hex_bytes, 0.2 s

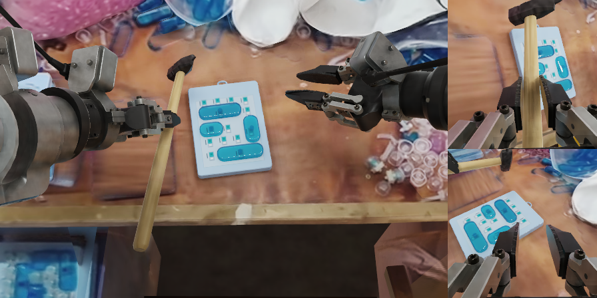R 83 625 381, -75 53 40, 47 0 88, 30. L -76 629 335, 46 78 43, 87 -48 -7, 16. Camera 708, -1 90 43, 100 1 0

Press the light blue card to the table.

7E67FD7A77FA7F17F89A886074B7E09888238C8FFF
